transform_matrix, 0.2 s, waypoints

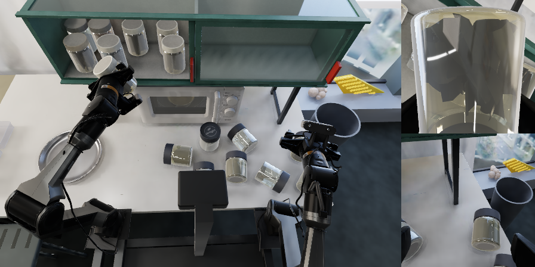R 184 -352 297, 81 -27 -52, -32 -95 -1, 98. L 373 257 377, 94 16 -30, -29 85 -45, 79. Camera -197 -5 918, 54 -3 -84, -1 -100 2
right matrix: 0.492 -0.315 0.811 0.184 -0.169 -0.949 -0.266 -0.352 0.854 -0.006 -0.521 0.297; gripper: 0.098
left matrix: -0.185 -0.291 0.939 0.373 -0.509 0.845 0.161 0.257 -0.840 -0.448 -0.305 0.377; gripper: 0.079

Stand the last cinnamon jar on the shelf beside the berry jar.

right matrix: 0.493 -0.314 0.811 0.184 -0.167 -0.949 -0.266 -0.352 0.854 -0.004 -0.520 0.297; gripper: 0.099
left matrix: -0.186 -0.141 0.972 0.404 -0.222 0.970 0.098 0.213 -0.957 -0.198 -0.212 0.388; gripper: 0.038
